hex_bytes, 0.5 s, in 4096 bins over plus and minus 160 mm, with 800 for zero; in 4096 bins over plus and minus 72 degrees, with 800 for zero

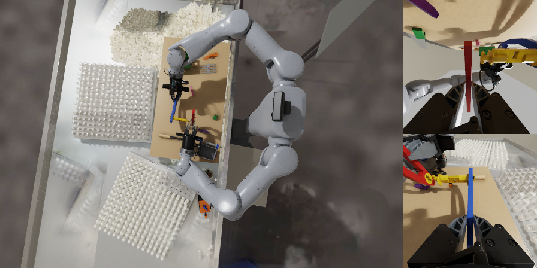R -147 1035 253, -13 68 -72, -99 -1 16, 10. L -46 964 137, 19 1 98, -98 -2 19, 10. Camera 1167, 0 100 7, 100 0 0

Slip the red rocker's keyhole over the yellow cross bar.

800800800800800800FFF8088A57F27FF8007FFFFF
